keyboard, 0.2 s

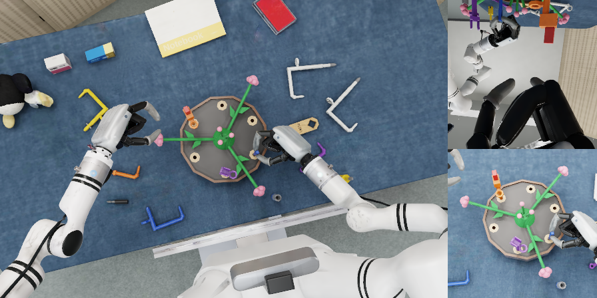R 89 896 80, -91 25 -32, -33 1 95, 9, tips -19 104 110, -36 114 135, -30 83 79, -44 83 63, -60 81 54. L -150 756 131, 97 21 10, -12 6 99, 22, tips 17 99 119, 42 119 139, 32 81 77, 43 81 61, 56 86 48. Camera 1008, 0 99 10, 100 0 0

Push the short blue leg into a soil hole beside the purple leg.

R> f2 x9 L> z5
